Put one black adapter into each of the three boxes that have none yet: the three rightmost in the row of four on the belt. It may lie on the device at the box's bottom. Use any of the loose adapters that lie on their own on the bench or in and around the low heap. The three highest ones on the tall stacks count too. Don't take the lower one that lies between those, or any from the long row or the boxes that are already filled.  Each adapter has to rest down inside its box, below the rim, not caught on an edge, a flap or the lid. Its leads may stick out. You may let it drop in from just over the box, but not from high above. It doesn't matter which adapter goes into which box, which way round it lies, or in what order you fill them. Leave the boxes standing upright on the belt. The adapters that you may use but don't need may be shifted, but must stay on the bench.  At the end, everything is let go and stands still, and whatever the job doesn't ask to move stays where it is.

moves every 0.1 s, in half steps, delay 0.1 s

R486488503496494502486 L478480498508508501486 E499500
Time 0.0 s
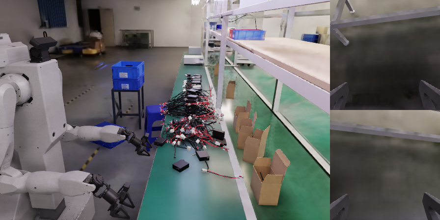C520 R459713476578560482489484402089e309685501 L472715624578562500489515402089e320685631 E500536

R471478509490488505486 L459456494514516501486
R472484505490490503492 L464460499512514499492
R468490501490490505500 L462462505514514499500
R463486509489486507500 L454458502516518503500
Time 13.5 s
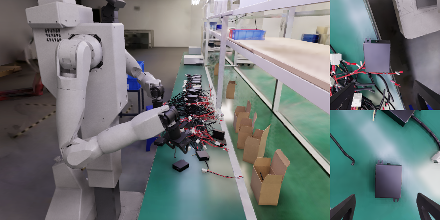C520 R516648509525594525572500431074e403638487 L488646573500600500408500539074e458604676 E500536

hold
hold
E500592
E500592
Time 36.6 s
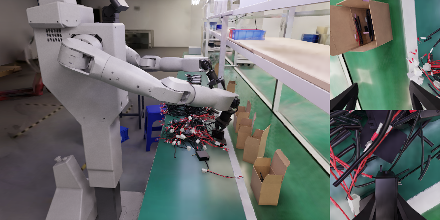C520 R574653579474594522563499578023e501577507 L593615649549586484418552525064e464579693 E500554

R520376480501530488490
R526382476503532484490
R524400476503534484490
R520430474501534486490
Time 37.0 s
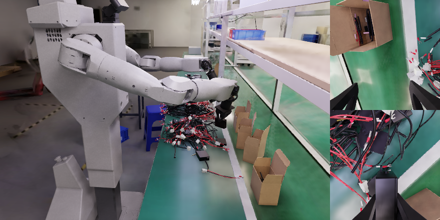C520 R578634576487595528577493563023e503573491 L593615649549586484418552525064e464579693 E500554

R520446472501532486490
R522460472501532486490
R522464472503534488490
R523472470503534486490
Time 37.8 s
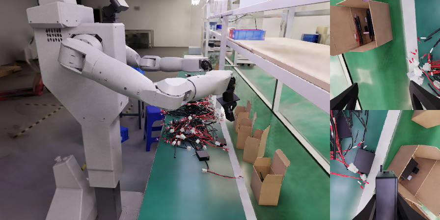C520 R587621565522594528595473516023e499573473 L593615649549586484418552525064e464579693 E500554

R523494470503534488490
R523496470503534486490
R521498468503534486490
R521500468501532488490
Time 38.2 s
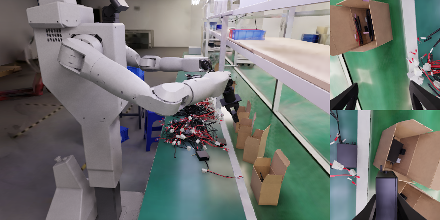C520 R592620560536591523593465494023e496576471 L593615649549586484418552525064e464579693 E500554

R523502468501532490490
R529500465503534488490e479548516
R531500467503534486490e440636590
R533516469503534488490
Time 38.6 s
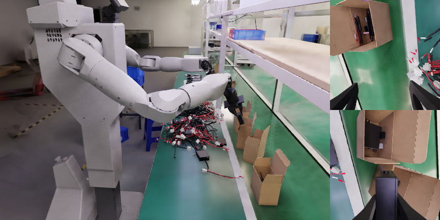C520 R600618551549586514585456472023e493584472 L593615649549586484418552525064e464579693 E500554

R526536474503534492490e432640643
R524540472503534494490e439614630
R525544466504532496490e450586613
R523542468504526498490e464558590
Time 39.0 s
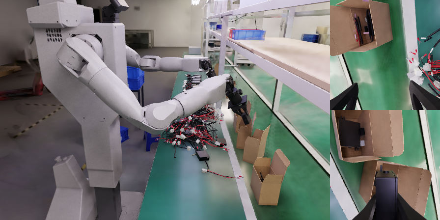C520 R606618545558582505575450457023e485600487 L593615649549586484418552525064e464579693 E500554

R515538487504514500490e477532562
R507524505502504502490
R510502505502504498490
R518486496501506494490e497504534
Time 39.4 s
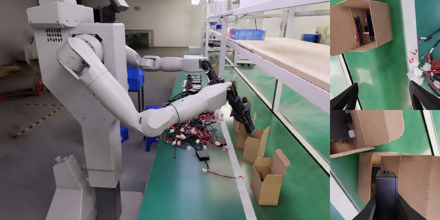C520 R608627542557582502572452451023e481607498 L593615649549586484418552525064e464579693 E500554

R517488490500506496490e495506539
R512498501500504498490
R505510512
R503504506
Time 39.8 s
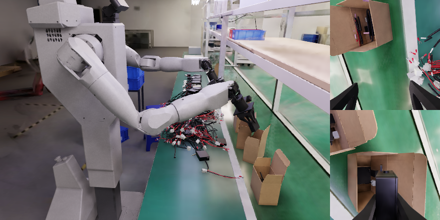C520 R612625539559581499569449448023e481607502 L593615649549586484418552525064e464579693 E500554

R504494500e494504521
R504492498e494504521
R501492506
R497496516
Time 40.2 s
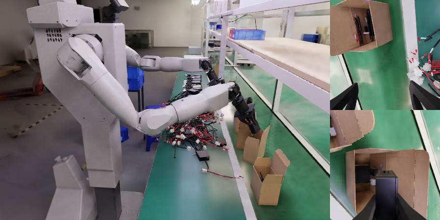C520 R612626538559581498568449448023e480608505 L593615649549586484418552525064e464579693 E500554

R501492510
R502494502
R502496498
hold
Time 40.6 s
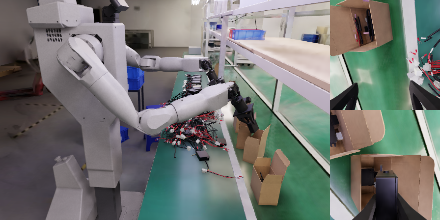C520 R612626540559581500569450448023e480608505 L593615649549586484418552525064e464579693 E500554

hold
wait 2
R508520495500502498490
R513536491
R509536493500504500490
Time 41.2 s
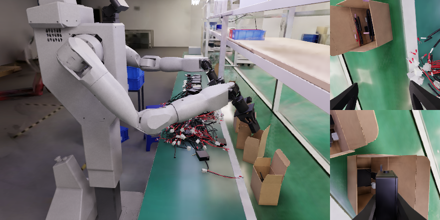C520 R614627538561579498567447448023e480608506 L593615649549586484418552525064e464579693 E500554

R504536496
R506528497e494502527
R508520497e496500526
R506514501
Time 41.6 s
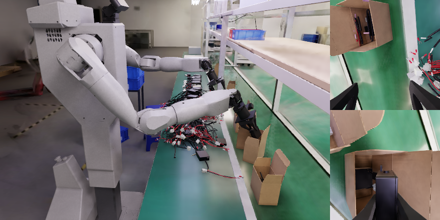C520 R615635535559580497567449446023e479609509 L593615649549586484418552525064e464579693 E500554

R503514506
R504512500
R506512495500502500490
R506512495
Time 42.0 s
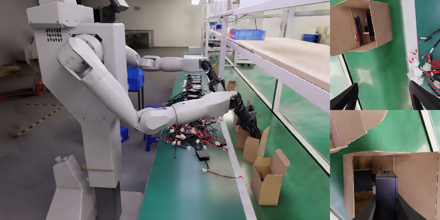C520 R616637536559580498567449447023e479608511 L593615649549586484418552525064e464579693 E500554

R504508500
hold
R502496500
R502496500
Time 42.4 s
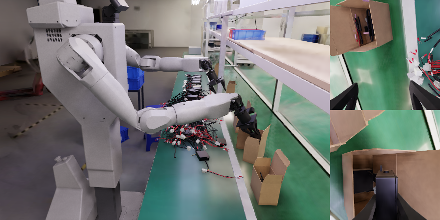C520 R616639536559581497567449446023e479608512 L593615649549586484418552525064e464579693 E500554

R502496500
R502496500
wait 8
R500496500500500500517
R500498500500502500517
R500498500500502500516
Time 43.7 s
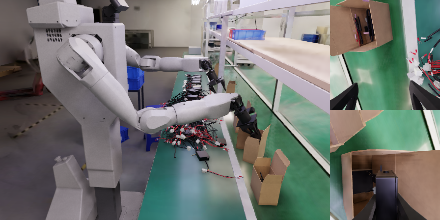C520 R616639536559580497567449446029e479608512 L593615649549586484418552525064e464579693 E500554

hold
R496502500
R496504500
hold
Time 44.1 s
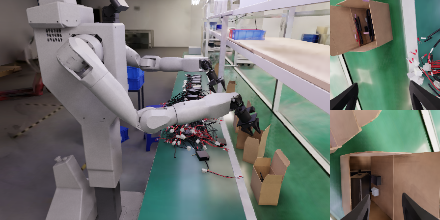C520 R617638536560580497567448446038e479608512 L593615649549586484418552525064e464579693 E500554

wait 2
R489478509
R476456518
R464434527
R456428526
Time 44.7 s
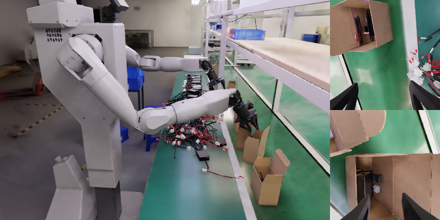C520 R614632539559580497567449445038e479609511 L593615649549586484418552525064e464579693 E500554

R447430515
R442430503e475522492
R441438489e465528509
R437450496
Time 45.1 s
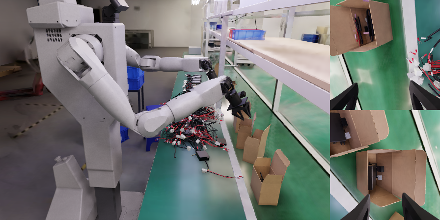C520 R603617541560580496566448446038e476612508 L593615649549586484418552525064e464579693 E500554

R457478512
R484496505
R500504496e495502507
R499502494
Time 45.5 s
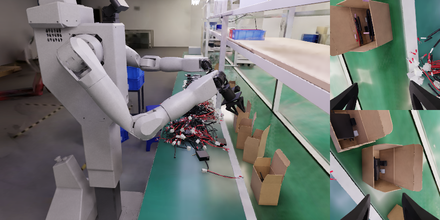C520 R596612542560580498567449446038e472615509 L593615649549586484418552525064e464579693 E500554

R500504496
R498504504
hold
hold
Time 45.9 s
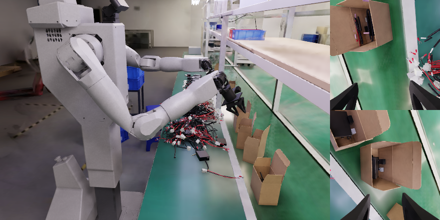C520 R596612541560580497566449445038e472615509 L593615649549586484418552525064e464579693 E500554

hold
hold
hold
hold
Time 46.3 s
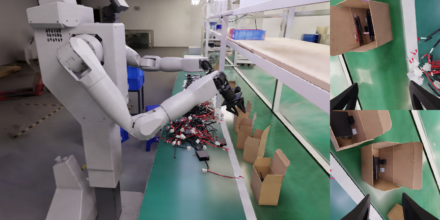C520 R596612541560580497566449446038e472615509 L593615649549586484418552525064e464579693 E500554

hold
hold
hold
hold
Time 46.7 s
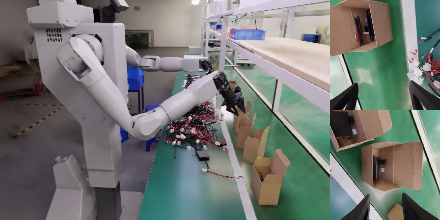C520 R596613542560580497566449446038e472615509 L593615649549586484418552525064e464579693 E500554

hold
hold
hold
hold
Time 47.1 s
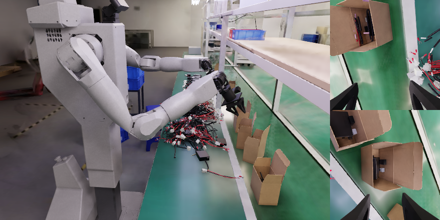C520 R596613542560580497566449446038e472615509 L593615649549586484418552525064e464579693 E500554

done
